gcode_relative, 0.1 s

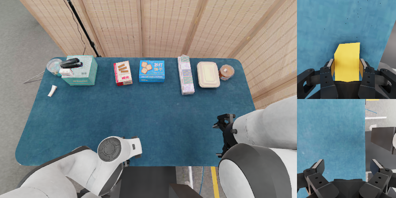R 331 -245 303, -2 0 -100, -100 -1 2, 85. L 267 108 29, -2 -1 -100, -95 -32 2, 45. Camera 276 -4 770, 38 2 -92, 8 -100 1

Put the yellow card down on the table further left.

T2 G91 G1 X7.8 Y19.8 Z9.5 A0.0 B0.0 C0.0 S5.3
